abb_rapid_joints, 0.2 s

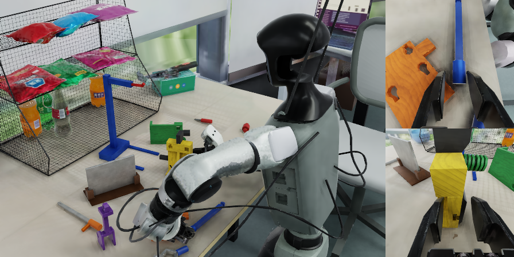R joints -12 -19 38 -22 25 23 -31, 303 -21 47, 92 28 -27, 29 -96 0, 37. L joints -72 90 -124 14 -46 -51 -45, 159 199 15, -6 -69 -72, -100 8 0, 28. Camera -261 819 710, 48 -73 -49, -84 -55 0
T_ROB_R: MoveAbsJ [-11.7,-19.3,37.7,-22.3,24.8,22.7,-30.6], vmax, fine, tool0;
T_ROB_R: g_MoveTo 36.9;
T_ROB_L: MoveAbsJ [-71.9,90.0,-124.1,13.5,-45.5,-50.9,-44.6], vmax, fine, tool0;
T_ROB_L: g_MoveTo 27.6;

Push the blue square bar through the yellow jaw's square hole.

T_ROB_R: MoveAbsJ [-12.0,-19.1,37.4,-21.9,24.8,22.3,-30.3], vmax, fine, tool0;
T_ROB_R: g_MoveTo 37.8;
T_ROB_L: MoveAbsJ [-71.6,89.2,-124.2,13.4,-44.9,-50.3,-43.5], vmax, fine, tool0;
T_ROB_L: g_MoveTo 26.7;
